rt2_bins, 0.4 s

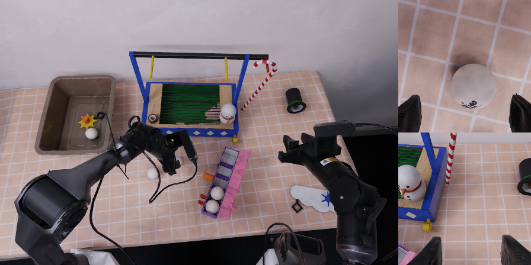R 250 -306 263, 77 6 -63, 6 -100 -2, 39. L 299 19 60, 7 -23 -97, -96 -27 -1, 64. Camera 4 -29 856, 43 -5 -90, -8 -100 2

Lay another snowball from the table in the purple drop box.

0 128 128 128 128 128 128 153 130 126 116 128 128 128 93
